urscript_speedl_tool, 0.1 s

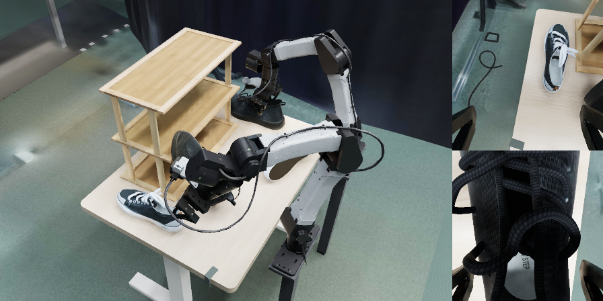R 160 975 1346, -4 100 3, 56 0 83, 97. L -103 795 691, -65 72 25, 36 -1 93, 98. Camera 1048, 0 67 74, 100 0 0

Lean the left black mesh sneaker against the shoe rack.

speedl(in_tool([0.000, 0.000, 0.000, 0.00, 0.00, 0.00]), a=5) # right
rq_move(4) # right
speedl(in_tool([0.000, 0.000, 0.000, 0.00, 0.00, 0.00]), a=5) # left
rq_move(0) # left
